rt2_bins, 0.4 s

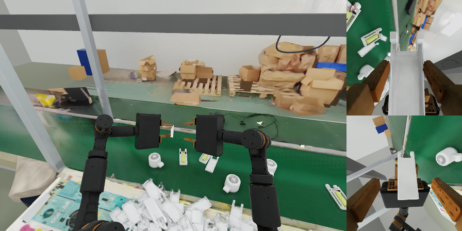R 588 -46 237, 60 72 -34, -50 1 -86, 56. L 631 27 208, 42 -86 -30, 47 -7 88, 36. Base. Camera 54 1 654, 84 1 -54, 1 -100 -1

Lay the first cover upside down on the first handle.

0 128 128 128 128 128 128 55 127 121 132 116 134 132 167 128 128 128
